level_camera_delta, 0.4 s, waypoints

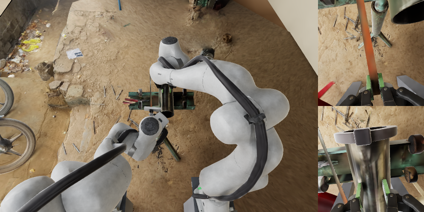R 51 860 665, 0 100 -1, 100 0 1, 40. L -29 939 435, -1 93 36, 100 0 2, 15. Camera 1863, 1 84 54, 100 -1 0

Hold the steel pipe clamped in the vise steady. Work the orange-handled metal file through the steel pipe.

R500507500500500500501 L542498347500486500486
